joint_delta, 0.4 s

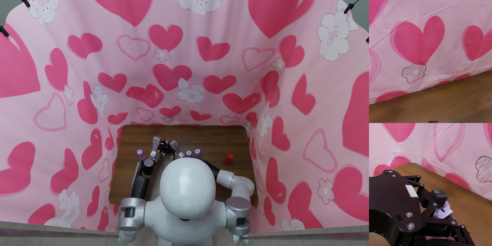R joints 40 19 -78 -81 49 2 -20, 489 144 79, 68 68 -28, 70 -71 0, 37. L joints 5 14 10 -115 -11 39 -5, 493 149 131, 87 -28 -40, -31 -95 -1, 0. Camera -90 7 1364, 51 0 -86, 1 -100 0

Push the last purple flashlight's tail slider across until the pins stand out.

R500500500500500500500489 L500487517499507514512500
